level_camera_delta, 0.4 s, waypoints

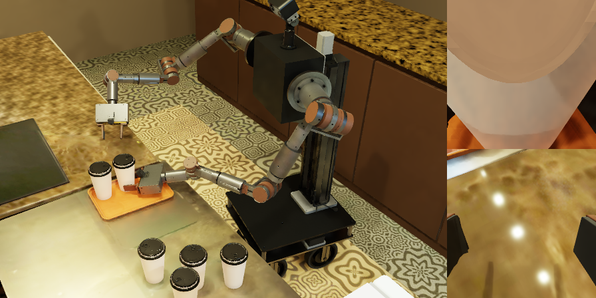R -499 1244 1920, 4 71 -70, -100 -1 -6, 72. L -393 1308 1668, -98 19 4, 4 0 100, 72. Base. Camera 1338, 0 56 83, 100 0 0

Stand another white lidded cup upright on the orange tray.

R500500500500500500501 L564451496500500500501 B500500500
